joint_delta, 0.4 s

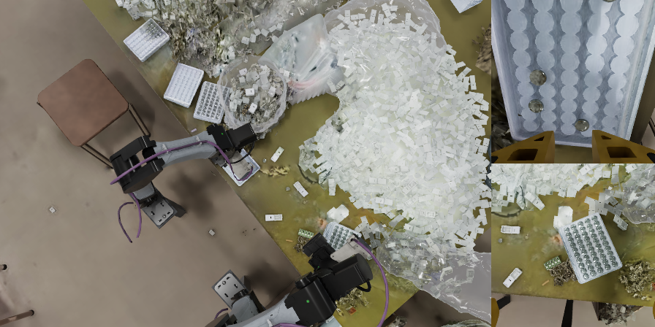R joints -13 76 99 -83 -7 -11, 276 -272 321, 51 1 -86, 1 -100 -1, 93. L joints -17 97 58 -46 -1 72, 287 144 40, 9 -1 -100, -100 -2 -9, 19. Camera 136 -95 1357, 13 14 -98, 73 -69 0

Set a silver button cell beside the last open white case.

L505498492508495514499
